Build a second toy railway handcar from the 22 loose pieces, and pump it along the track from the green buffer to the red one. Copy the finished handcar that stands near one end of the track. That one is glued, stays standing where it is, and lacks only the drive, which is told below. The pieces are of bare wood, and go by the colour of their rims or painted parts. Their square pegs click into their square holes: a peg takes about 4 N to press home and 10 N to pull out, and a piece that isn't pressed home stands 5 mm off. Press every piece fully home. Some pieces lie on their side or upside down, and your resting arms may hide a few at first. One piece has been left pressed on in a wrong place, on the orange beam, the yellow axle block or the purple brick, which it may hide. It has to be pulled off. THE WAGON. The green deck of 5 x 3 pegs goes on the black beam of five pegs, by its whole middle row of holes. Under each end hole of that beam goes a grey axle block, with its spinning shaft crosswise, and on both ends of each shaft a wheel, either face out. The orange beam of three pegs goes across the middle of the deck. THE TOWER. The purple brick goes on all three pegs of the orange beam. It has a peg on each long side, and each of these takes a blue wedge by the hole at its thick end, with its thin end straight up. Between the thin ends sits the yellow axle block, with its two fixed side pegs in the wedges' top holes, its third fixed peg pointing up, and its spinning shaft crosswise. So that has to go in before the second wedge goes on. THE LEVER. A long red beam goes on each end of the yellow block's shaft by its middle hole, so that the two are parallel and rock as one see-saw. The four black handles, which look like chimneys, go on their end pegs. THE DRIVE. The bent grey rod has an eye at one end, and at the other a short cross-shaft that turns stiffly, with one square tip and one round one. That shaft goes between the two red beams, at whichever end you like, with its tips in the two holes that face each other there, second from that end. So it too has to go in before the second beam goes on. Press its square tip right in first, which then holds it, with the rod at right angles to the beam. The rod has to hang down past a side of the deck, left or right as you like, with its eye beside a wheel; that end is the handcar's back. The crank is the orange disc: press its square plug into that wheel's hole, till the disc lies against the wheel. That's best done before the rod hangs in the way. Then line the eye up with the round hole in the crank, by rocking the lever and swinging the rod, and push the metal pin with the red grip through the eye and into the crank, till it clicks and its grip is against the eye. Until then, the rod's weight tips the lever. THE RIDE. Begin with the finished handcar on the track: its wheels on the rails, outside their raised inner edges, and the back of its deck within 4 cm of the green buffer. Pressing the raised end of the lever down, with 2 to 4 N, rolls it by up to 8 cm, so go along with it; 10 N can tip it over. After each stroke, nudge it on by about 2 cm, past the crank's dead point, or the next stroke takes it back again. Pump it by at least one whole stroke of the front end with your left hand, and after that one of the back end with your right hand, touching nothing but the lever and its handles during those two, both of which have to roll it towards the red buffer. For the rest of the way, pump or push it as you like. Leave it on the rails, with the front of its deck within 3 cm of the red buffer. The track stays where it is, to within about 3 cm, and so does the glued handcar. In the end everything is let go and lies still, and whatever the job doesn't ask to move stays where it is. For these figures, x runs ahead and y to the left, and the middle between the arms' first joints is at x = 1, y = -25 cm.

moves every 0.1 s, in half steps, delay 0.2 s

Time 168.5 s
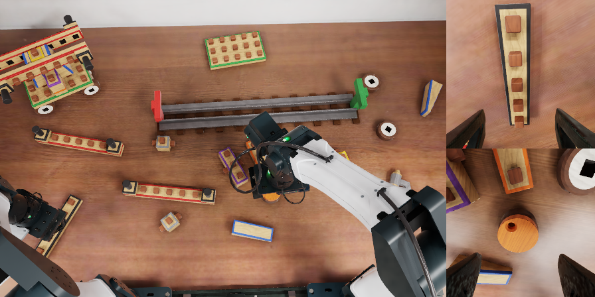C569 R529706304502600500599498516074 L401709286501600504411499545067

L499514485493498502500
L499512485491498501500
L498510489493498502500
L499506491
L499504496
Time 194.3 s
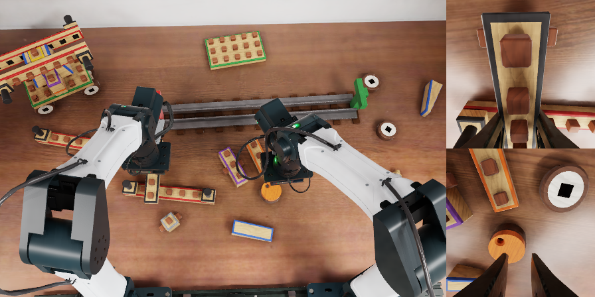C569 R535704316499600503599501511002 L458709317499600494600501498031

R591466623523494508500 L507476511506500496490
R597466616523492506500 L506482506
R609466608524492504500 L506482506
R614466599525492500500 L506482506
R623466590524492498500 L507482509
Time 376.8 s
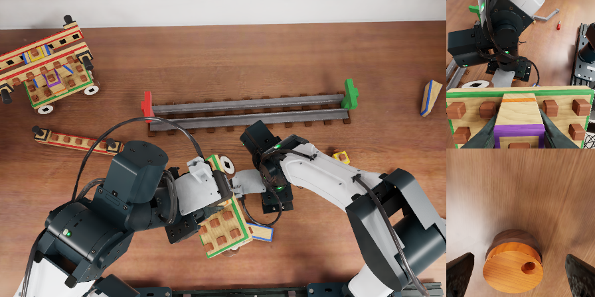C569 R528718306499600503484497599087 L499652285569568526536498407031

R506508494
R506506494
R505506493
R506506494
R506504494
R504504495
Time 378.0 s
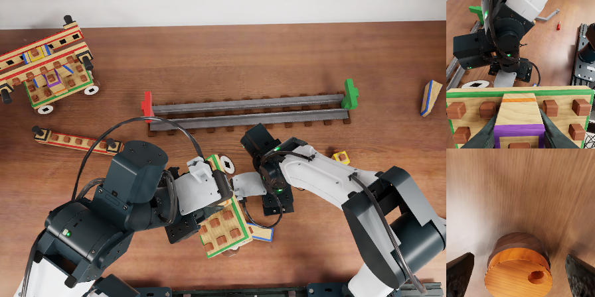C569 R529720305500600502484498599087 L499652285569568526536498407031

R500500500500500500460
R500500500500500500460
R500500500500500500460
R500500500500500500460
R500500500500500500460
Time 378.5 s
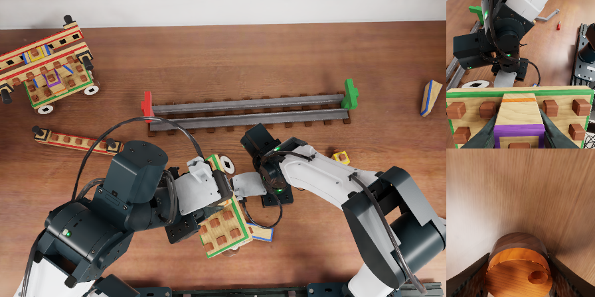C569 R529720305500600502484498599051 L499652285569568526536498407031

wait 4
R500472500
R500444500
R512414477484498509490
R512386464477498524490
R507378439461500550490
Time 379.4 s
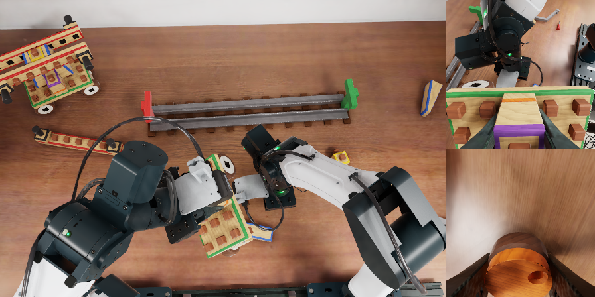C569 R532717300506600493483508598051 L499652285569568526536498407031

R501384413450504570490
R482386400446512587490
R464382396450518601490
R447374409460530609490
R435366431469540612490
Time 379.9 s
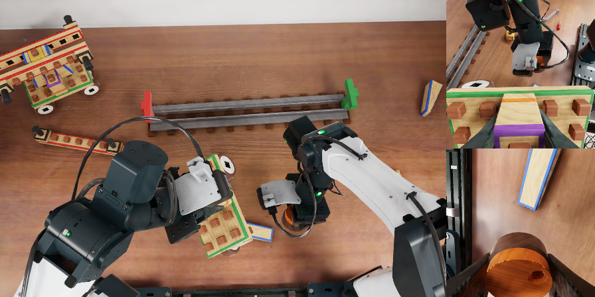C569 R539697280473586458485540591051 L499652285569568526536498407031

R428366462483552609490
R427372485494560604490
R432408495500550580490
R436440495501536558490
R450464497498522535490
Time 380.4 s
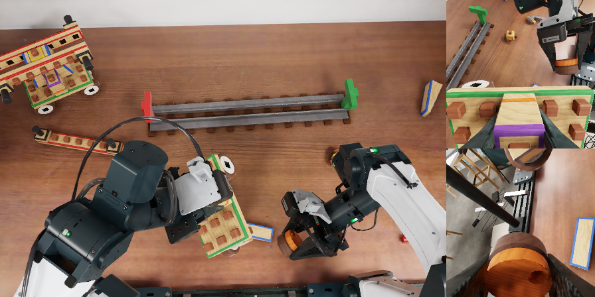C569 R530679269420547463486545588051 L499652285569568526536498407031

R462472489488514521490
R478476490485510514490 L491516488496498501490
R488476492484508509490 L483534477489496500490
R491476495490506509490 L471560462480494502490
R492478497495504509490 L465586448473492503490
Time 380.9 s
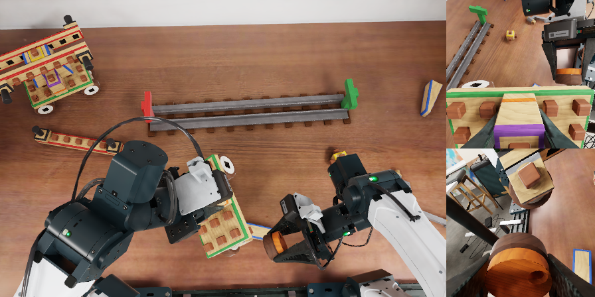C569 R524678268412538471488542590051 L498652285569568526537498407031

R492480497497504508490 L486572461471492503490
R492480497499502508490 L507544479475492500490
R494484498500502506490 L523518495482494498490
R496490499 L528506504487496500490
R498494499 L520506503489496500490
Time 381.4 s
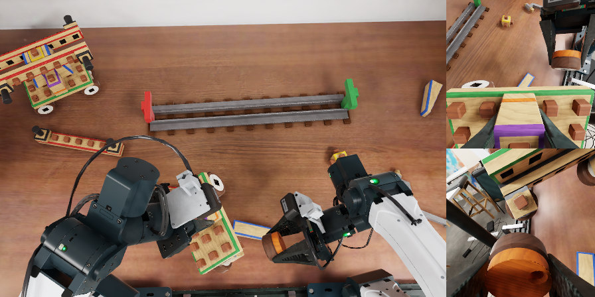C569 R523676268411535471488544589051 L495659280568570522541489409031

L509502505496496501490
L503500503
hold
hold
hold
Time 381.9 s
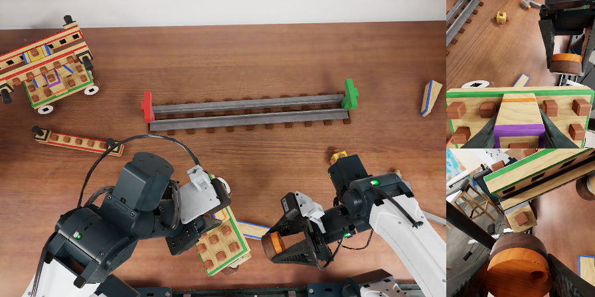C569 R523675268410534472488544589051 L498661280567572518541485410031

hold
hold
hold
hold
hold
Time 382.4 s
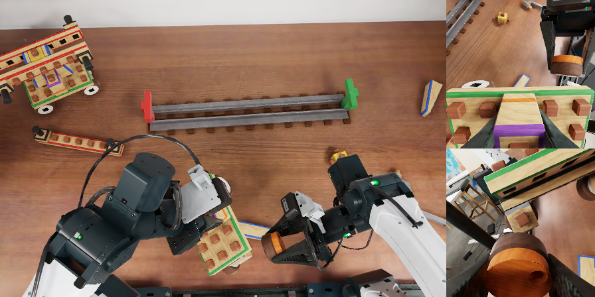C569 R523675268410534472488544589051 L498661281567572519542485411031

hold
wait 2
R492496499
R483492500502500501490 L502500501
R482490498
R485492495492502497490
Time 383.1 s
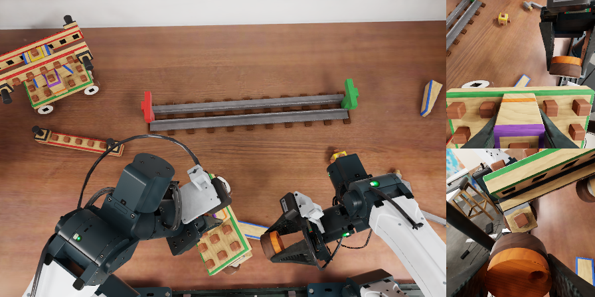C569 R522674268410535472487538591051 L498660280567572519542485410031

R487494494489502496490
R489496494491502497490
R491498497491504497490
R492498499491504497490
R493498502489504496490
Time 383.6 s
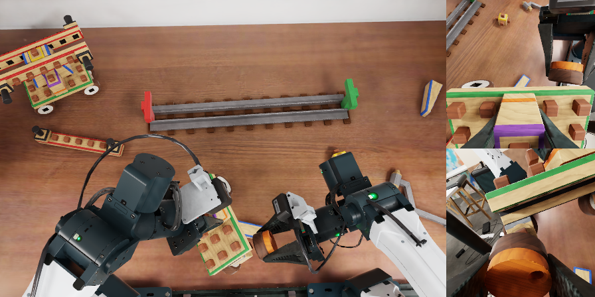C569 R518673268410535473486537592051 L498660280567572519542485410031

R492500504491502497490
R492498504492502497490
R490496505494502498490
R494498504494502498490
R497500501495502496490
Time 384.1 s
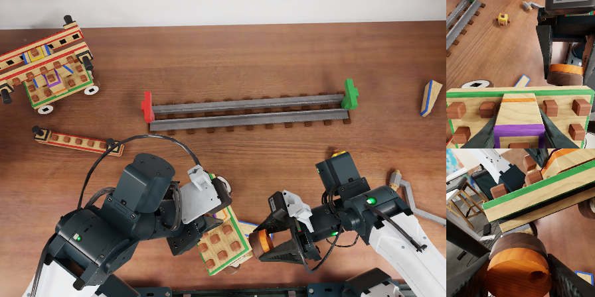C569 R517672269410534472487539591051 L498660280567572519542485410031

hold
hold
hold
hold
hold
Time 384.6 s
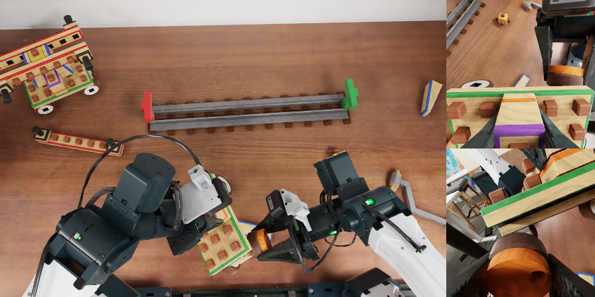C569 R516672269410534472488541590051 L498660281567572519542485410031

hold
hold
hold
hold
R497496503
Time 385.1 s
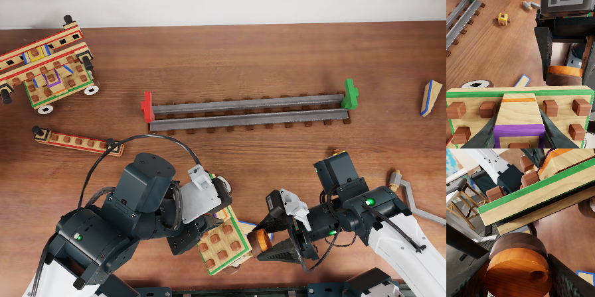C569 R516672269411535472488541590051 L498660281567572519542485410031

R494494506
R491492507
R489490507
R489488507
R487486506
R487486506 L503498497
R487484506 L503498497
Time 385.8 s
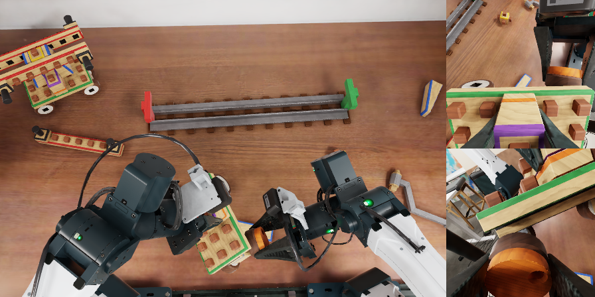C569 R515672270411536473489541591051 L498661281566573520543486411031

R490482505 L506496496
R490480503498498506490 L506496494
R490480503500496506490 L506496494497504497490
R491480501502496507490 L506496494497504497490
R491480501502496507490 L506496494497504497490
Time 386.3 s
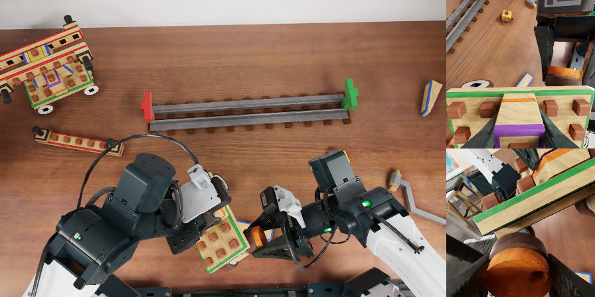C569 R514673270411538474491542590051 L497661281565573521544487411031

R492480504501496509490 L506494494498504495490
R492480504501496509490 L506494494498504495490
R492480504501498509490 L508494494
R493490502506490500490 L508492494498504493490
R493500502511484493490 L510490495499504491490
R493500502512480489490 L510490495499504491490
R491500501513478488490 L510490495497502490490
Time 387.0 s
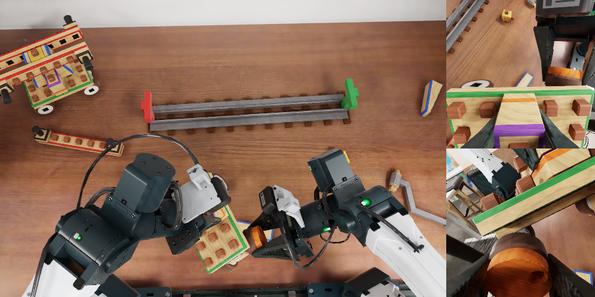C569 R514672270413541471491543590051 L497661281565573521544487411031

R491500501511478487490 L512490496497502490490
R492500499510478489490 L512488496498502489490
R492500499508480488490 L512488496498502489490
R492502499506480487490 L512486496498502489490
R489504494504480489490 L520472496498504482490
